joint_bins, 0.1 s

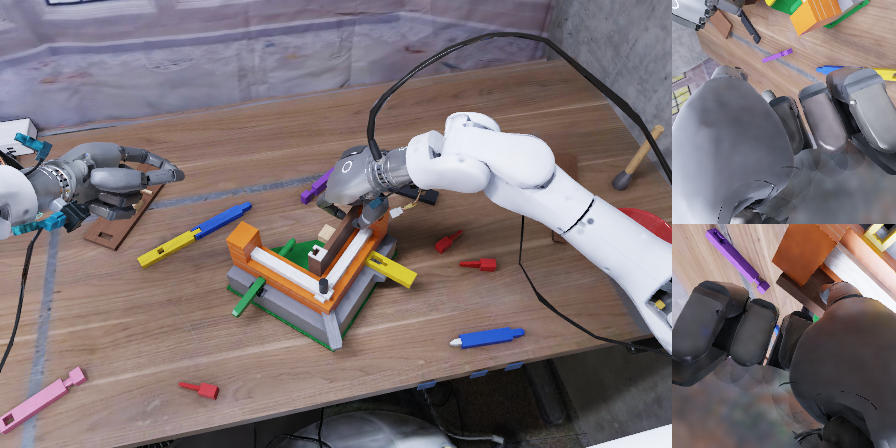R joints -23 -40 -39 -105 -45 19 52, 546 -45 140, 11 -8 -99, -76 -65 -3, 14, tips -28 -145 245, -28 -167 246, -8 -135 151, 11 -139 143, 32 -146 135. L joints 29 69 15 -117 -51 56 -21, 566 204 306, 2 -89 -46, 74 32 -59, 26, tips -21 149 240, -20 181 239, 0 141 147, 18 144 139, 35 150 128. Camera 48 86 883, 55 -12 -83, -21 -98 0

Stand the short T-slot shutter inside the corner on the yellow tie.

129 128 128 129 129 129 128 78 127 130 129 127 125 129 128 128 128 128 128 128 128 128 128 128 128 128 128 128 128 128 77 128 128 128 128 128 128 128 128 128 128 128 128 128 128 128
